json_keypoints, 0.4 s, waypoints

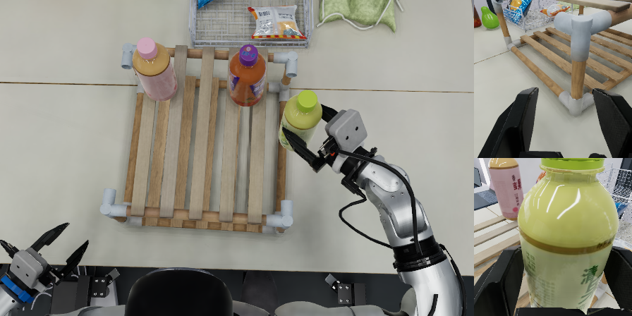R 328 -154 267, 69 69 -20, 70 -71 -3, 58. L 151 242 126, 77 -60 -22, -63 -77 -8, 46. Camera 75 -54 947, 26 0 -96, 1 -100 0
{"right": {"points": [244.9, -236.9, 291.1, 300.4, -125.9, 268.1, 355.5, -181.4, 266.0]}, "left": {"points": [58.9, 314.5, 153.1, 130.3, 216.8, 123.9, 171.8, 268.0, 129.0]}}

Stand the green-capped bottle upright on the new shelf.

{"right": {"points": [239.3, -142.0, 303.3, 284.8, -28.0, 282.5, 337.1, -68.2, 281.4]}, "left": {"points": [59.2, 314.6, 153.1, 130.3, 216.8, 123.9, 171.9, 267.9, 129.0]}}
